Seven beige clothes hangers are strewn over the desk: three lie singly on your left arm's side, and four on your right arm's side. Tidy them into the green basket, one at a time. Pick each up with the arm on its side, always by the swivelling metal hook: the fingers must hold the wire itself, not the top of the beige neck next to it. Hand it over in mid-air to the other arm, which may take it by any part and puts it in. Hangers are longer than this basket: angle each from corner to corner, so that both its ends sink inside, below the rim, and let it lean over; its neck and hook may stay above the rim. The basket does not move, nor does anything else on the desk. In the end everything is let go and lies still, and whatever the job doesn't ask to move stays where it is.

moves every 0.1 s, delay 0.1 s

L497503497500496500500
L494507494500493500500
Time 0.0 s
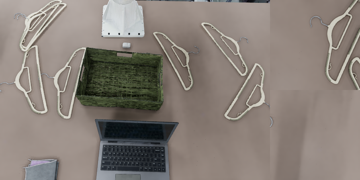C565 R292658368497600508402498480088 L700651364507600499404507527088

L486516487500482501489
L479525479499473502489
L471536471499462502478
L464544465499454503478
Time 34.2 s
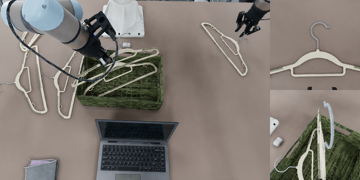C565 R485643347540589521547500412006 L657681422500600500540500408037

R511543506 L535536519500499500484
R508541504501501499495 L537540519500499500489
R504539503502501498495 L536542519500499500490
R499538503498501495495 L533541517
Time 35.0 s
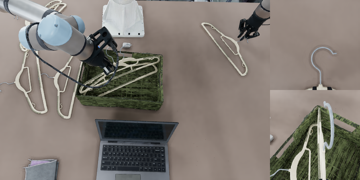C565 R487661349546587516546492411006 L673699429500600500541500409021

R486543515474499481495 L507517505
R486541516473499480495 L504510503
R486539516474499480495 L502506501
R488533513478500484495 L500503501
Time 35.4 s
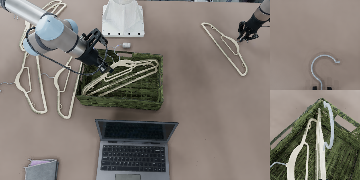C565 R484672353559581499544467416006 L675704431500600500541500409021

R489527510482500487495
R492518507488500492495
R495512504493500495495
R496507502496500498495
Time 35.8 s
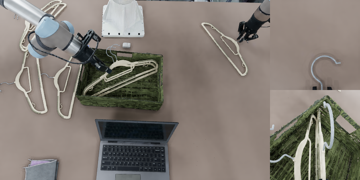C565 R482678355568572487539449423006 L675704431500600500541500409021

R498505501
R498503500
R498503500
R499502500
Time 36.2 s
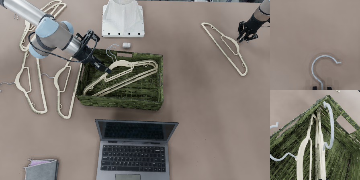C565 R481679356569571485538447424006 L675704431500600500541500409021

hold
hold
hold
hold
R500500500501500500514 L501502500
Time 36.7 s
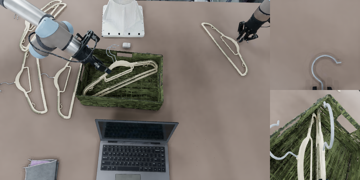C565 R481679356568571485538447425006 L675704431500600500541500409021

R500500500501500500513 L501504500
R499499500501500500513 L501504500
R499498499500500499513 L501505500
R493491500500500499510 L501504500
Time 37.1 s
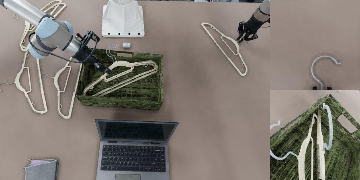C565 R481680356568571485539447424014 L675705431500600500541500409021

R487484501 L500503500
R482475502 L500502500
R479466503 L500502500
R480453503
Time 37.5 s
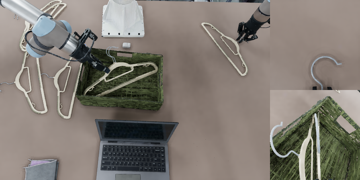C565 R479677356569571485538447424019 L675706431500600500541500409021

R481442503
R485443503 L500501500500500500480
R488448502 L500501500500500500480
R492462502 L500500500500500500480
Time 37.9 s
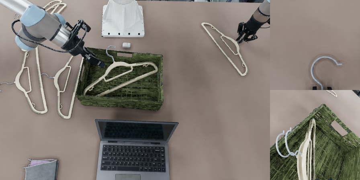C565 R474665357569571485538447424019 L675706431500600500541500409021

R494474501
R497484500 L500500500500500500492
R498491500
R499495500
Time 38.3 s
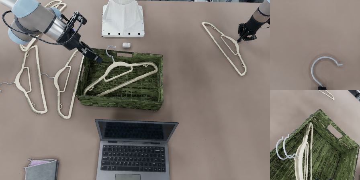C565 R473658358569571485538447424019 L675706431500600500541500409003

R499497500
R499498500
R500498499
hold
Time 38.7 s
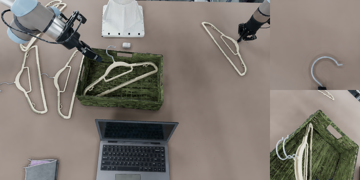C565 R472657358569571485538447424019 L675706431500600500541500409003

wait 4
R501498500501501500500 L497493499
R501495500503503500500 L495486498
R501491500506505500500 L488469496
R502486500509508500500 L484453494
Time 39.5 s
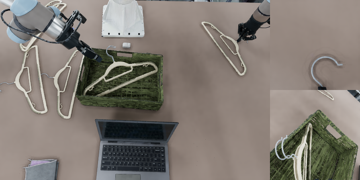C565 R472656357569571485538448424019 L674705431500600500541500409002

R503479500514511500500 L471436488498503498498
R505472500518515500500 L459423483497506497498
R506466500523518500505 L443423474493514494498
R507461500526521500505 L431427466490520491498
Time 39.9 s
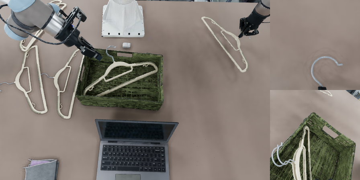C565 R473652357568572487531456416019 L668692428501600499539499408002

R507458500528522500507 L418434458487527488498
R507456500529523500507 L410439453485532485498
R507454500530524500512 L403442450484536484498
R507454500530524500510 L400444448483538483498
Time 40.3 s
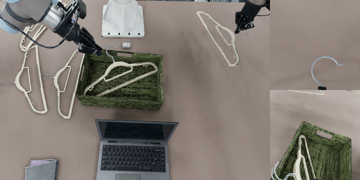C565 R475642357566575491514476404024 L649676419508599488519487403002

R508454500530524501512 L397445447482539483498
R508454500530524501511 L396445447482540482498
R508454500530524500507 L395446446482540482498
R508453500530524500500 L394446446482540482498
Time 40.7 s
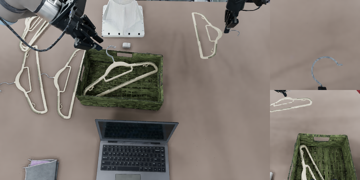C565 R477631357565576497494501400034 L624663407515594470484472405002

R508454499529524500500 L394447446482540482498
R507455499529523500500 L394447446481540482498
R507459499526521500500 L394448446481540483498
R506462500524519500500 L393448446481540483498
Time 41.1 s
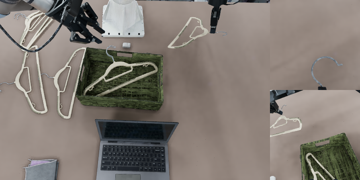C565 R479620356565576502475525406036 L598651394514586450450463422002

R505468500520516500500 L392449445481540482498
R504474500517514500500 L392449445481540482498
R503480500513511500500 L392451445481540482498
R503485500511508500500 L392451444481539482498
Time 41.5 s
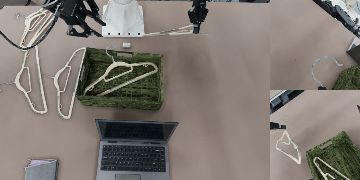C565 R480612356566574506463541417036 L571640382505575434422462450002

R502490500507505500500 L392451444481539482498
R501494500505503500500 L392451444481539482498
R501497499503502501500 L392451444480539482498
L392451444480540482498
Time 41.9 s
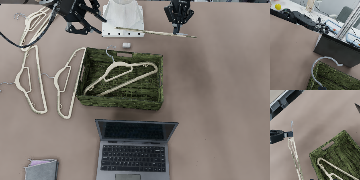C565 R481609356567574508459546422036 L545628369491564424406469485002

L394452446481539482498
L396454447481538483498
L406458452483535484498
L416462457484531486498
